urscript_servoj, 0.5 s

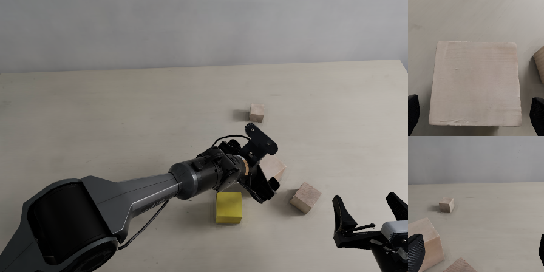R joints 5 1 -2 -4 19 3, 178 -297 205, 97 4 -23, 4 -100 -2, 100. L joints -58 121 -79 -1 17 0, 304 -126 90, 37 -47 -80, -79 -61 0, 99. Camera 5 9 726, 53 -2 -85, -3 -100 0
servoj([0.0936, 0.0203, -0.0295, -0.0648, 0.3325, 0.0581]) # right
rq_move(0) # right
servoj([-1.0116, 2.1166, -1.3767, -0.0261, 0.2907, -0.0024]) # left
rq_move(1) # left

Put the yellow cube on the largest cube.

servoj([-0.8875, 1.8704, -1.2262, -0.4541, 0.6722, 0.9152]) # left
rq_move(17) # left
